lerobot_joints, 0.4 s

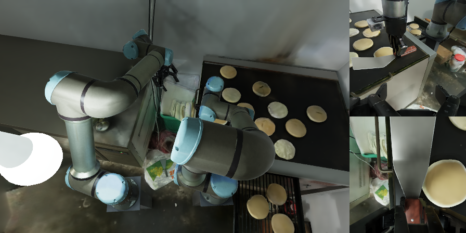R joints 71 -91 136 -138 -90 177, 400 -227 213, 4 -1 -100, -28 -96 0, 28. L joints 68 -60 80 -86 -133 -54, 526 -39 334, -55 -50 -67, -67 74 0, 87. Camera -108 -23 1178, 47 -2 -88, -5 -100 0
{"right_j1.pos": 70.8, "right_j2.pos": -91.5, "right_j3.pos": 136.1, "right_j4.pos": -137.7, "right_j5.pos": -89.6, "right_j6.pos": 177.4, "right_grip.pos": 32, "left_j1.pos": 67.5, "left_j2.pos": -59.6, "left_j3.pos": 79.9, "left_j4.pos": -85.8, "left_j5.pos": -132.5, "left_j6.pos": -54.3, "left_grip.pos": 99}

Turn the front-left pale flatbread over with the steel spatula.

{"right_j1.pos": 67.5, "right_j2.pos": -94.1, "right_j3.pos": 138.2, "right_j4.pos": -136.4, "right_j5.pos": -89.5, "right_j6.pos": 185.4, "right_grip.pos": 0, "left_j1.pos": 67.5, "left_j2.pos": -59.6, "left_j3.pos": 79.9, "left_j4.pos": -85.8, "left_j5.pos": -132.5, "left_j6.pos": -54.3, "left_grip.pos": 100}
